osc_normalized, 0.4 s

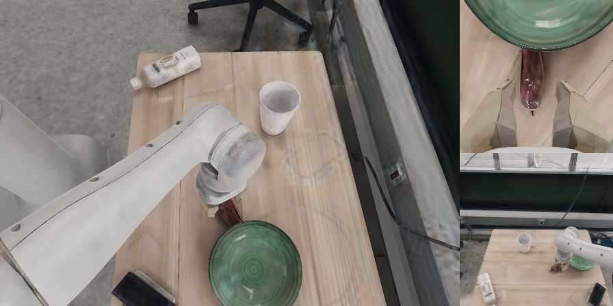R 512 -181 60, 0 0 -100, -90 -44 0, 77. Camera 501 -382 712, 5 45 -89, 100 -9 1

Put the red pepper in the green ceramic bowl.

[0.009, 0.020, -0.202, 0.000, 0.000, 0.000, 0.04]
